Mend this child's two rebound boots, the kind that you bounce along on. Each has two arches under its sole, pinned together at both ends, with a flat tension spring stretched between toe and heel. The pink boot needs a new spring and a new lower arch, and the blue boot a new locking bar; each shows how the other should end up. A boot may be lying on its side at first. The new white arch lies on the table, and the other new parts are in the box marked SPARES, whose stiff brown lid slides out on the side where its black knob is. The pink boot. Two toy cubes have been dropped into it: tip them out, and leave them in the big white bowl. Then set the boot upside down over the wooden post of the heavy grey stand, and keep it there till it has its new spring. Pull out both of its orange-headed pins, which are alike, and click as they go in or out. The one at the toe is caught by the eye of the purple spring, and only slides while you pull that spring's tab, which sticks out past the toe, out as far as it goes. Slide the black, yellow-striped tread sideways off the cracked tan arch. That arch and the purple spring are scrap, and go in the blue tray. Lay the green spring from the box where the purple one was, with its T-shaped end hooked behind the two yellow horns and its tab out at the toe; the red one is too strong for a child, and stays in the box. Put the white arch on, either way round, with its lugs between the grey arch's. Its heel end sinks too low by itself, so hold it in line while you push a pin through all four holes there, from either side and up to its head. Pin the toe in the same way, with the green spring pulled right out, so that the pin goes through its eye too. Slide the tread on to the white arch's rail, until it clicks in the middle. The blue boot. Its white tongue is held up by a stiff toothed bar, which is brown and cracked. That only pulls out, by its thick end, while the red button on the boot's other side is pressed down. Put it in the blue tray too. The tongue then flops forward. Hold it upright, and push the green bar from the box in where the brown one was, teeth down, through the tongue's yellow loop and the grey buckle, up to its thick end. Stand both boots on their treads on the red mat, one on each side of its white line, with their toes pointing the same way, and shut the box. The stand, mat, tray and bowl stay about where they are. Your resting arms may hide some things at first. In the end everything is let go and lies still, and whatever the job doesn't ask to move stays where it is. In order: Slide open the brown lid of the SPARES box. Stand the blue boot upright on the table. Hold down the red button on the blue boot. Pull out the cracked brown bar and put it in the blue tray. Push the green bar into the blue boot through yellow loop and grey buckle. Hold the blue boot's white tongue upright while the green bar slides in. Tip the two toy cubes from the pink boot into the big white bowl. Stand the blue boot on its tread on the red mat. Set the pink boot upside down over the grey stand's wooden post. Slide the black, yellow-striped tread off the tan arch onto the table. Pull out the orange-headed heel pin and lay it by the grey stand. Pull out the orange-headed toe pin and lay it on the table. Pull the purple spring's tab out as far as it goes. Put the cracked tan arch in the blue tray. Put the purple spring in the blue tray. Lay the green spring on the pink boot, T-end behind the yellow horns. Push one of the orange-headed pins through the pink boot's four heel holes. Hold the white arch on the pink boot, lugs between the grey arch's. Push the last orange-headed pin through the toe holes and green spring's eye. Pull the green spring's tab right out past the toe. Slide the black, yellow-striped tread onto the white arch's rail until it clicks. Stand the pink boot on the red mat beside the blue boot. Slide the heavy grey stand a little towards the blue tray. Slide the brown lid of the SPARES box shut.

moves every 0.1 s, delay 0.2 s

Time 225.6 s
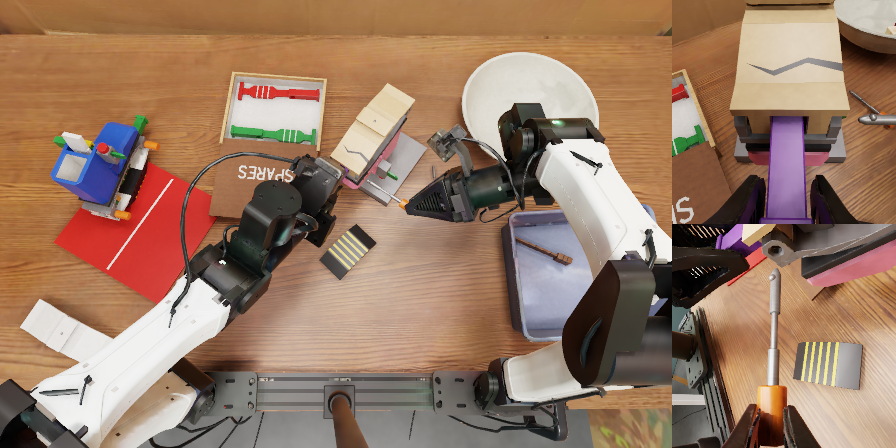C572 R536665308418557497543565562013 L505662321553543573581500441020

R515532495506512483490 L502501503500500500523
R513535494507512482490 L502500503500500500523
R515537494508513481490 L502491503501500498518
R518538495508514481490 L502481502503500497500
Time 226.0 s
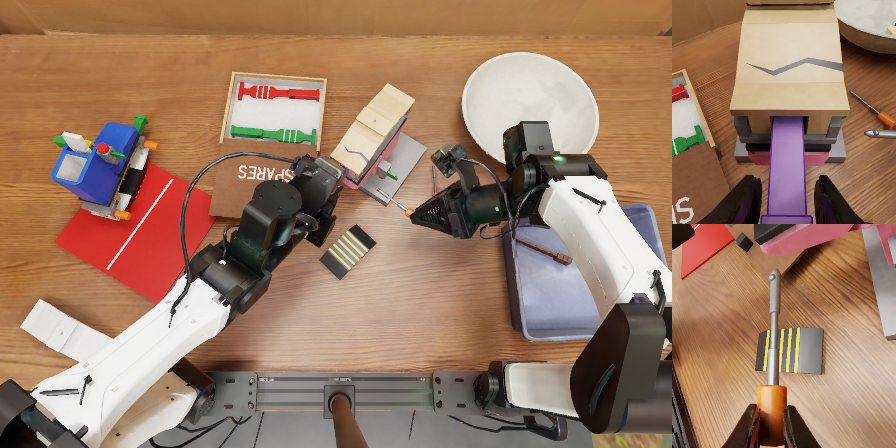C572 R539672308426566510555552565013 L505662321553543573581500441032

R520538496508515481490 L497486495502500498500
R521538497509516481490 L493490488501500499500
R521537498510516481490 L490489484
R523537498510517481490 L487492481498500501500
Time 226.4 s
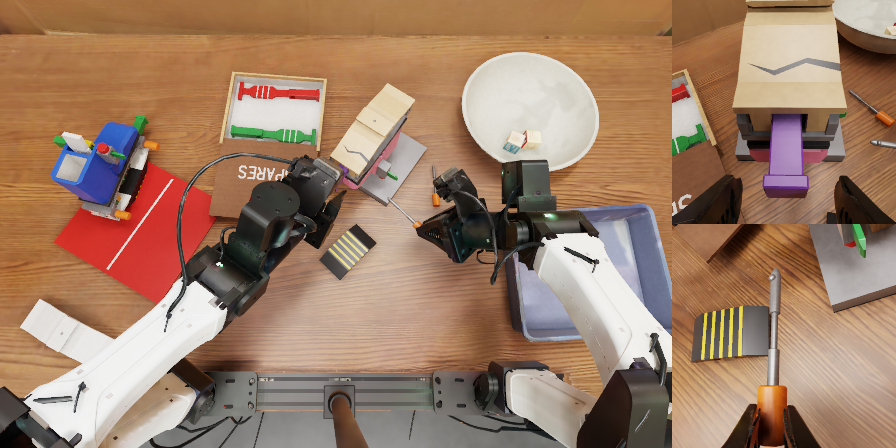C572 R545685306443576532572528564013 L504659319553542574581500441041

R522536497510517482490 L491498486
R521534497509516483490 L496501493
R517525499505513487490 L499504498
R513521501502510491490 L499506498
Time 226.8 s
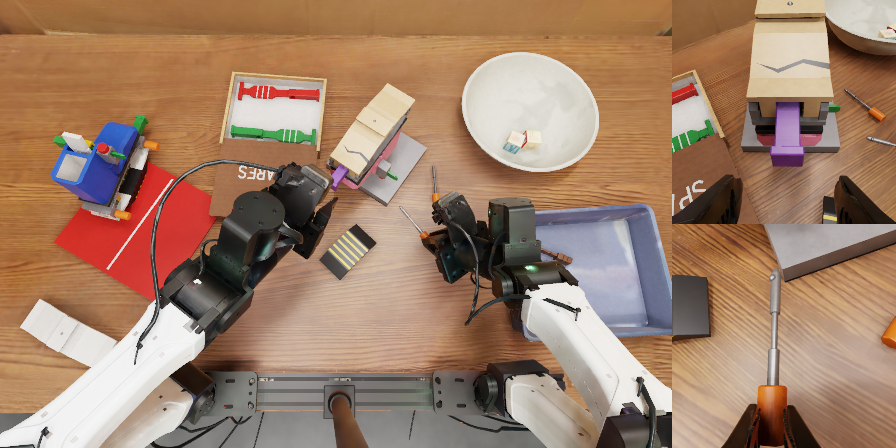C572 R550694304459578548581508558013 L501656315553542573581500441041

R508517504502507495490 L499506498
R505518502500505497490 L499506498
R503520498498503498490 L499505498
R502517499498503498490 L499505498
